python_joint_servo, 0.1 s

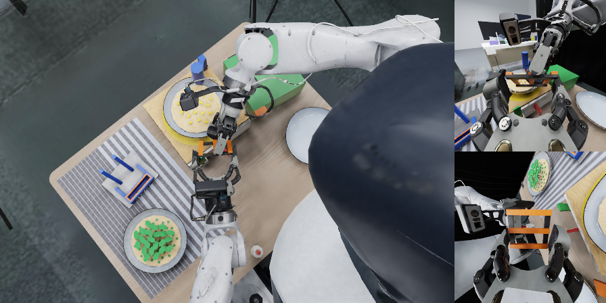R joints -27 -60 13 -74 24 -16 67, 347 24 220, -36 77 -53, 49 -32 -81, 83. L joints 85 -56 -32 -95 65 19 37, 341 34 229, 81 -56 14, -57 -82 0, 84. Camera 176 135 1134, 15 -13 -98, -65 -76 0
right.servo_j([-0.467, -1.051, 0.228, -1.299, 0.410, -0.280, 1.162])
right.gripper.move(0.083)
left.servo_j([1.484, -0.979, -0.553, -1.664, 1.130, 0.340, 0.640])
left.gripper.move(0.084)

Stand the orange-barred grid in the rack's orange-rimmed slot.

right.servo_j([-0.467, -1.051, 0.227, -1.299, 0.411, -0.281, 1.161])
right.gripper.move(0.108)
left.servo_j([1.485, -0.980, -0.551, -1.666, 1.132, 0.342, 0.639])
left.gripper.move(0.044)
